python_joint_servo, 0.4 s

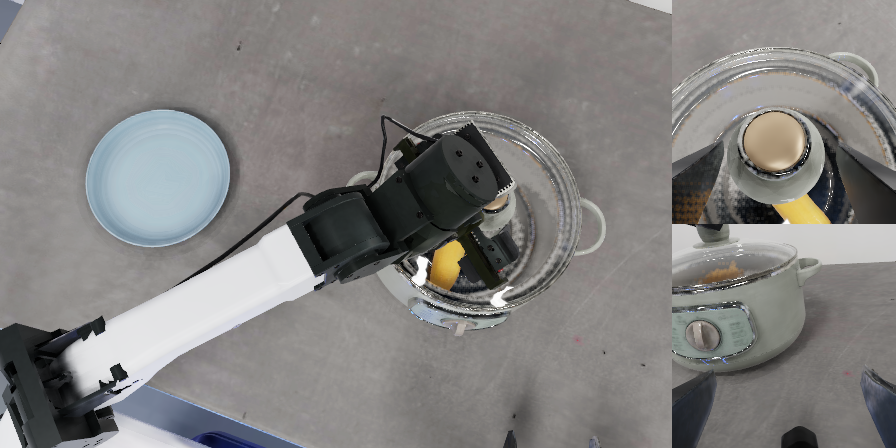R joints 5 1 0 -9 -10 6, 233 -253 118, 94 24 -22, 22 -97 -13, 88. L joints -43 126 125 -42 -2 0, 447 -97 193, 53 -48 -70, -66 -75 1, 70. Camera 227 -10 804, 23 8 -97, 33 -95 0
right.servo_j([0.081, 0.009, -0.001, -0.163, -0.179, 0.106])
right.gripper.move(0.088)
left.servo_j([-0.743, 2.205, 2.181, -0.727, -0.033, -0.005])
left.gripper.move(0.070)

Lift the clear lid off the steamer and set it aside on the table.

left.servo_j([-0.737, 2.257, 2.228, -0.706, -0.034, -0.007])
left.gripper.move(0.026)
